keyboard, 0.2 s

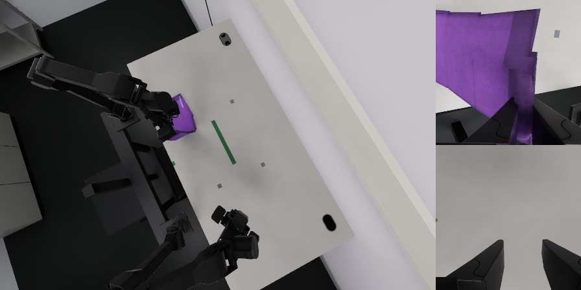R 89 671 -226, 40 89 23, 81 -22 -55, 31. L -188 611 127, 32 85 -42, 43 -52 -74, 12. Camera 879, 0 99 12, 100 0 0

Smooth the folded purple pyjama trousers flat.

L> a14 r4 w25 k3 l1 x12
